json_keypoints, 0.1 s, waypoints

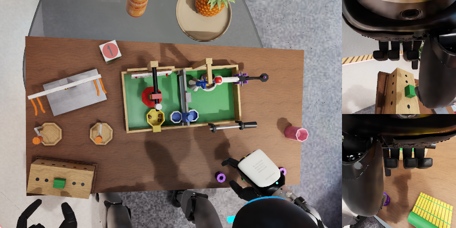R 109 -136 211, -8 22 -97, -91 -41 -2, 49, tips -30 -65 207, -30 -131 217, -11 -72 124, 12 -75 124, 33 -86 130. L 68 334 306, 70 -11 -71, 15 99 0, 45, tips 3 72 201, 4 135 209, 10 76 122, 32 81 120, 54 87 122. Camera 314 189 1016, -4 -18 -98, 3 -98 18
{"right": {"points": [118.8, -162.5, 327.7, 140.1, -121.3, 211.8, 77.3, -149.8, 210.6], "thumb": [-30.1, -65.4, 207.4], "index": [-29.5, -130.9, 217.3], "middle": [-11.0, -71.5, 124.2], "ring": [12.1, -75.4, 123.9], "little": [32.5, -85.6, 130.3]}, "left": {"points": [-15.9, 346.8, 391.0, 72.9, 366.4, 306.2, 63.3, 301.8, 306.3], "thumb": [3.3, 72.2, 201.4], "index": [4.4, 134.8, 209.1], "middle": [9.9, 76.1, 121.8], "ring": [32.2, 80.5, 120.1], "little": [53.6, 86.6, 121.6]}}

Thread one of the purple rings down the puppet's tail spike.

{"right": {"points": [108.8, -161.1, 319.5, 130.5, -116.9, 203.4, 60.0, -148.6, 203.9], "thumb": [-30.1, -65.9, 207.3], "index": [-29.5, -130.3, 217.2], "ring": [12.1, -75.5, 123.8]}, "left": {"points": [-16.0, 347.0, 390.9, 73.2, 370.3, 305.9, 62.8, 298.6, 306.3], "thumb": [3.3, 72.9, 201.2], "index": [4.4, 134.3, 209.0]}}
